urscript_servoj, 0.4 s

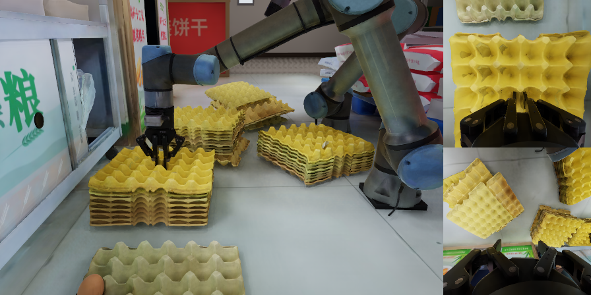R joints 45 -128 111 -94 -70 -40, 372 -357 423, 48 2 -88, 0 100 2, 88. L joints 81 -62 89 -118 -88 80, 664 348 108, 3 3 -100, 100 4 3, 18. Camera 443 1166 453, 6 -94 -33, -100 -6 0
servoj([0.7851, -2.2257, 1.9372, -1.6490, -1.2167, -0.7033]) # right
rq_move(0) # right
servoj([1.4215, -1.0897, 1.5572, -2.0628, -1.5420, 1.3947]) # left
rq_move(203) # left

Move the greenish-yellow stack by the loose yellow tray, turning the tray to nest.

servoj([1.4167, -1.1182, 1.5966, -2.0723, -1.5422, 1.3901]) # left
rq_move(206) # left
